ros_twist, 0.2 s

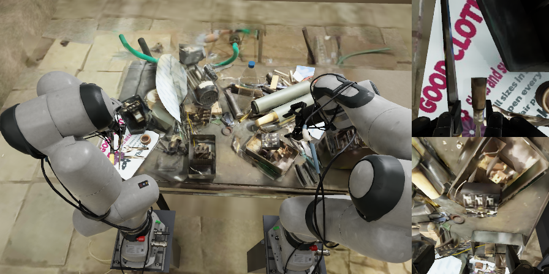R 388 -265 225, 10 58 -81, -99 1 -11, 89. L 395 493 68, 1 1 -100, 17 -99 -1, 36. Camera -197 24 1115, 50 3 -86, 5 -100 -1

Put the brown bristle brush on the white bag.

right_twist: {linear: {x: 0.000, y: 0.000, z: 0.000}, angular: {x: 0.00, y: 0.00, z: 0.00}}
right_gripper: {position: 0.089}
left_twist: {linear: {x: -0.041, y: -0.017, z: 0.174}, angular: {x: 0.00, y: 0.01, z: -0.20}}
left_gripper: {position: 0.035}
